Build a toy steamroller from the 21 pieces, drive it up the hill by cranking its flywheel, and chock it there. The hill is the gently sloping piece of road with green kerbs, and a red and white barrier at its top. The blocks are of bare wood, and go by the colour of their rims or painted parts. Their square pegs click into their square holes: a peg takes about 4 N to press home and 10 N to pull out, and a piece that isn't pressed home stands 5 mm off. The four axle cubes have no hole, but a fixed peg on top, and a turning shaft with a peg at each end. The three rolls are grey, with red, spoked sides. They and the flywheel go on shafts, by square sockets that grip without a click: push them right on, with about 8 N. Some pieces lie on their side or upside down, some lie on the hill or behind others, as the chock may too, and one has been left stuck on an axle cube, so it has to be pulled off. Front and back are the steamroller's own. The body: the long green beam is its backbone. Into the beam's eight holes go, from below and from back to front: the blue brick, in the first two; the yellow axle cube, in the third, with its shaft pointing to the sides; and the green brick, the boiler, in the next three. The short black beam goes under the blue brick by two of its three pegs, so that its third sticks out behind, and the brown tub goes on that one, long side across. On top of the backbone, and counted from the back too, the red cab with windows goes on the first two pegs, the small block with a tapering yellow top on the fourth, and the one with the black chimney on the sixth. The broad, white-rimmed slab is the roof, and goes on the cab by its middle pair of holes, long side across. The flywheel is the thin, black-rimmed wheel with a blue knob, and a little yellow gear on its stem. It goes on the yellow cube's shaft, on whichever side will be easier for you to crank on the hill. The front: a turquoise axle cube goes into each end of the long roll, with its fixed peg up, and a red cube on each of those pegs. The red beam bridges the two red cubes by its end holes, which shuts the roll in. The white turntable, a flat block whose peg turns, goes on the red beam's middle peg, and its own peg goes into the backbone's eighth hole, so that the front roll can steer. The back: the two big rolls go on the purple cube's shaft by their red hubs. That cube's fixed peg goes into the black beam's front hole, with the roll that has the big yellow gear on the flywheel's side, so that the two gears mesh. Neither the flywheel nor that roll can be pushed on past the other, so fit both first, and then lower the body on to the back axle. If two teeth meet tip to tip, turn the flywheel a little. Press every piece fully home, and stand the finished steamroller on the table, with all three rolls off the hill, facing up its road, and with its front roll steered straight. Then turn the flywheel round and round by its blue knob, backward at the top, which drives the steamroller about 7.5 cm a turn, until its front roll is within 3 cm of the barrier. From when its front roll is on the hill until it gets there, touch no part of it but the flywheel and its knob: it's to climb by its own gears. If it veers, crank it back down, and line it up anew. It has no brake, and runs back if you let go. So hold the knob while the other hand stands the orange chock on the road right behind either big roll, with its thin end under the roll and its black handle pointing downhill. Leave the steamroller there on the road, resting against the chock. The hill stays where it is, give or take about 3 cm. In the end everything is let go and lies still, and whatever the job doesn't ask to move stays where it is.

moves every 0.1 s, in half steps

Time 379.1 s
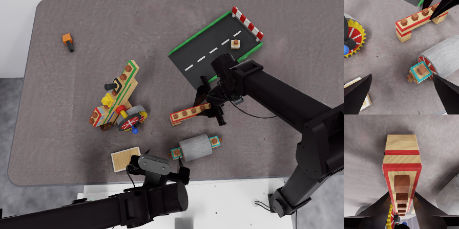C573 R520679311448584483532501405031 L494670273516570570597501477091

R518528497499502487490
R523528497498502486490
R522524500500502485490
R521524498500502485490
R513516501500502489490
R505506502500502496490
R503504503501502497490
R501502502500502500490
hold
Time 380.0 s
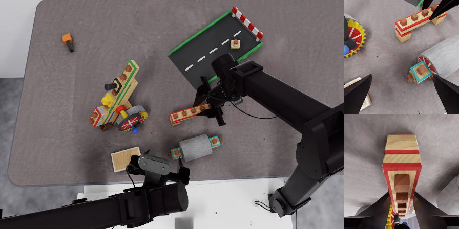C573 R520680311447583483531501405031 L494670273516570570597501477091

R504504498
R504504500
R504504500
R504504500
R504504500
R504504500
R504504500
R504504500
R503504501
R503504501
R503502501
R503502501
R503502501
R506506500501500491490
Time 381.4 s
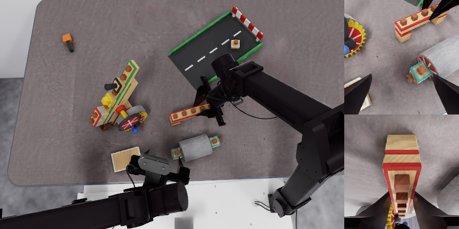C573 R520679311447583484531501405031 L494670273516570570597501477091

R508510499501502487490
R514520497500502485490
R520528496500502485490
R523530497500500485490
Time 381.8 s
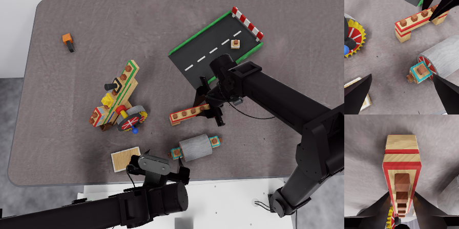C573 R520680311450585484530500405031 L494670273516570570597501477091

R527534498499500481490
R527532498499500481490
R527532498500500483490
R517518500502500488490
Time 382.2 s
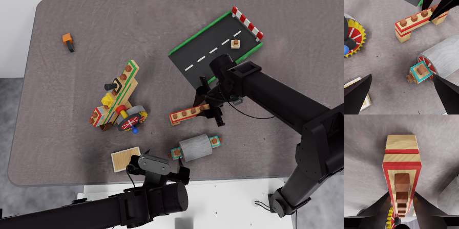C573 R520680311450585484530500405031 L494670273516570570597501477091

R505506502503500497490
R503502503502500499490
R499498503501500502490
hold
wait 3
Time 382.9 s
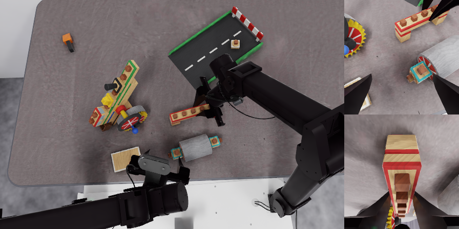C573 R520680311450585484530500405031 L494670273516570570597501477091

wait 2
R504506500500498496490
R510512498500500494490
R518522497499500487490
R524530497500500483490
R531536496500500478490
R535540495499502477490
R535540496499502477490
R535538496499502477490
R522522500500500485490
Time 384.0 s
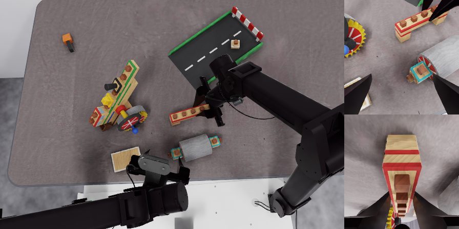C573 R520680311450585484530500405031 L494670273516570570597501477091

R507508501502500495490
R503502503501500497490
R499496503503500501490
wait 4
R500500500500498500514
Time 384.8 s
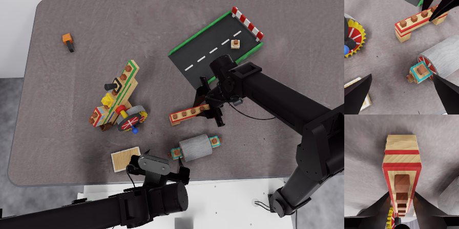C573 R520680311450585485530501405032 L494670273516570570597501477091

R500500500500500500514
R500498500500500500512
R488490498497498508500
R488490498497498508500
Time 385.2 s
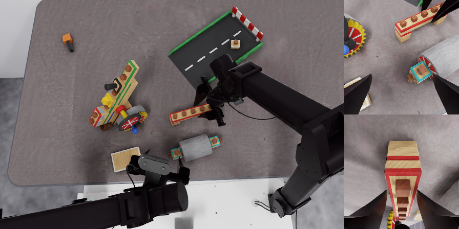C573 R521681312452586486530501404044 L494670273516570570597501477091

R492494497498500505500
R497496497
R497496499
R496496500
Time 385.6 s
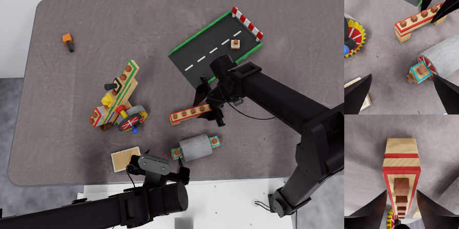C573 R521681311451586485530500405044 L494670273516570570597501477091

R498496501
hold
hold
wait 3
R510472504 L493476520496498502500
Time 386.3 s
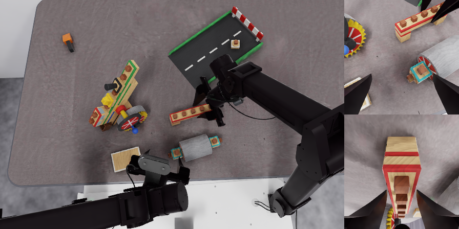C573 R520680311450586485530500405044 L494669273515570569597501478091

R521444509 L487452542491496504500
R532434530514490497510 L470424560487496505500
R538446545525478492510 L455418564485498506500
R539468558536470488506 L433418559485500506500
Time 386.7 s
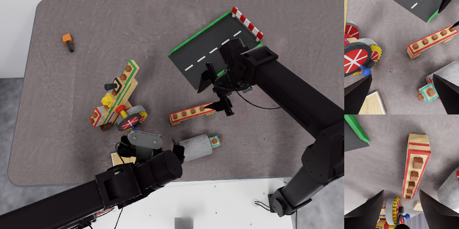C573 R525667319451587492536512408053 L487654285511575566599500483091

R540486566541468483500 L424420552487502505500
R537498571541466479500 L413424540488504503500
R536498574540466477500 L407426531492506501500
R539498575540464475500 L398432515496506500500
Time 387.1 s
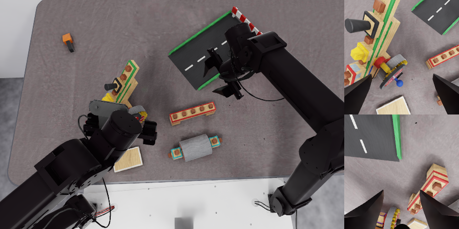C573 R531664332461592506556529422054 L469639294510578562599499486091

R539500575540464475500 L393436509499508498500
R543504575538466472500 L401448495504508500500
R542502578539466469500 L412454486509510501500
R546502581538466467500 L435468483509510501500
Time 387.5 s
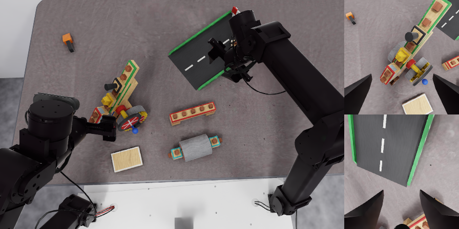C573 R537663345472594522575535444054 L449629294509575565599500487091

R548504580538466465500 L455476486509510501500
R549506579535466464500 L484486492506508500500
R549506579534468460500 L498494496504506498500
R551506578531468459500 L506498500502506499500
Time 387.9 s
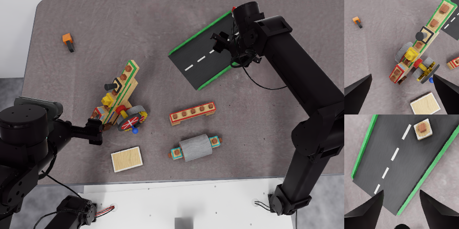C573 R546663358486592537591527468054 L444627292510574567599501484091

R556506579530470458500 L506496500
R559508577528472456500 L506496500
R559508577526472453500 L506496500
R550522570522476459500 L504496500
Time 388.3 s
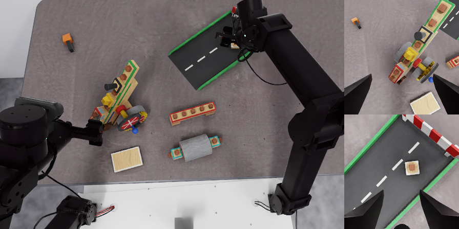C573 R555664371501587550599506488054 L445627292511573567599501483091

R543534564518480465500 L503498501
R528546547511490478500
R515550533506496489500
R506532519
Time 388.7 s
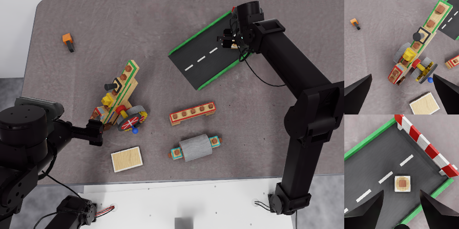C573 R560672377507584554600495495054 L445627292512573567598501482091

R503514514
R505502511
R504502509
R504504509
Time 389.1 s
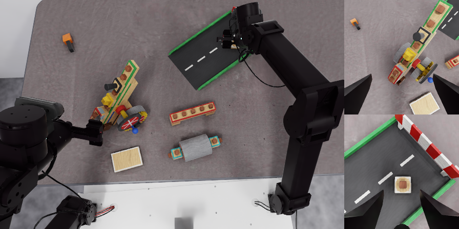C573 R560673378507583555600495495054 L445627292512573567598501482091

R504504509
R502504506
R503504503
hold
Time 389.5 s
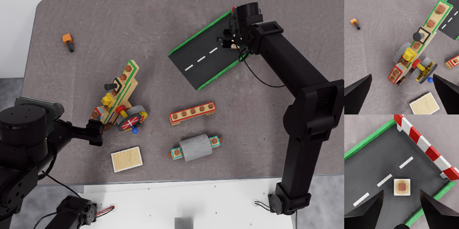C573 R560673379508583555600494495054 L445627292512573567598501482091

hold
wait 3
R500518504
R501532508497502499500
R503534507
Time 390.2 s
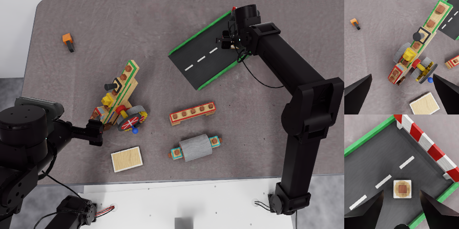C573 R560677380508583555600494494054 L445627292512573567598501482091

R503526507
R503516512
R502514510
R501514508
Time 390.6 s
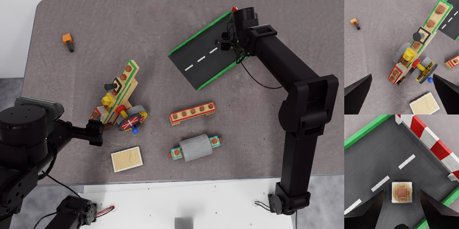C573 R561681381509584554600493494054 L445627292512573568598501482091

R501512508
R500508504
R502508504
R500510506
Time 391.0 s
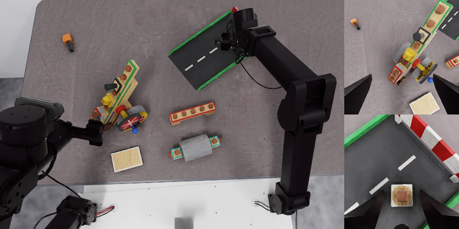C573 R561683382509583555600493494054 L445627292512573568598501482091

R500510504
R500506500
R498500501500500500460
R498498501500500500460
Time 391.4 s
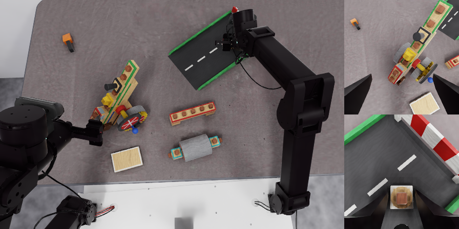C573 R561684383509583555600493493036 L445627292512573568598501482091

R500498500500500500460
R499500498500500500470
R499500498500500500470
R499500498500500500470
hold
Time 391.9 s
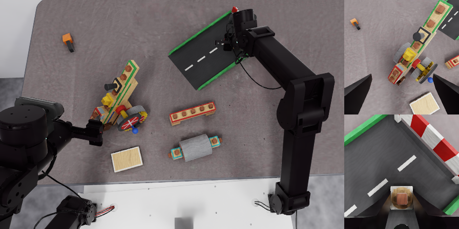C573 R561684383509583555600493493031 L445627292512573567598501482091

hold
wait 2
R498468501
R498436501
R477426486495482498490
